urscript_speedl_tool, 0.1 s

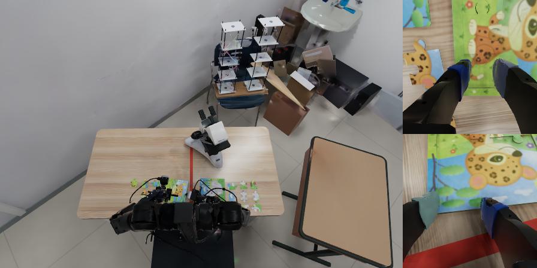R -89 1314 334, -84 49 24, 27 -1 96, 40. L -200 1291 365, 5 93 35, 99 0 -15, 21. Camera 1329, 0 86 51, 100 -1 0

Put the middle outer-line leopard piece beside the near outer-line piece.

speedl(in_tool([0.000, 0.000, 0.000, 0.00, 0.00, 0.00]), a=5) # right
rq_move(155) # right
speedl(in_tool([-0.006, -0.002, 0.022, 0.00, -0.03, -0.03]), a=5) # left
rq_move(203) # left
